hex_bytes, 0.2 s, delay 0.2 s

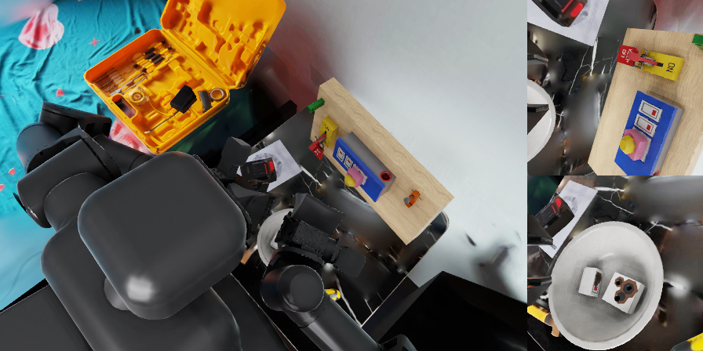R 53 946 344, -18 88 44, -46 32 -83, 30. L 16 938 427, 69 63 35, 64 -30 -71, 39. Camera 1086, 0 89 45, 100 0 0

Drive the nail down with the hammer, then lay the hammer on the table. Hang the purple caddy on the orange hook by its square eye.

7A88518497E27DD84DB777BB71F7948227C47BB9D7
